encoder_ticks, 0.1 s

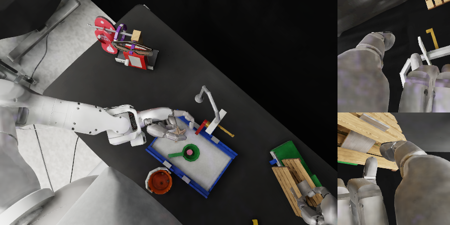R joints 56 -74 30 99 -88 17 -22, 485 -339 195, 9 24 -97, -92 39 1, 14, tips -39 -87 192, -35 -105 191, -19 -80 96, 0 -82 92, 20 -87 81. L joints 38 -60 16 109 -48 -26 16, 378 57 211, 13 -99 -5, 93 14 -34, 33, tips -45 79 197, -42 120 197, -17 78 100, 1 80 93, 21 83 84. Camera 261 25 998, 15 14 -98, 68 -73 0
2684,1201,2388,3171,1044,2238,1798,14,-39,-87,192,-35,-105,191,-19,-80,96,0,-82,92,20,-87,81,2481,1364,2235,3291,1503,1751,2234,33,-45,79,197,-42,120,197,-17,78,100,1,80,93,21,83,84

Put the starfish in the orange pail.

2684,1201,2388,3171,1044,2238,1798,17,-39,-88,192,-35,-105,191,-19,-80,96,0,-82,92,20,-87,81,2486,1361,2223,3270,1464,1752,2242,43,-46,76,198,-43,123,198,-17,78,100,1,80,93,21,83,84
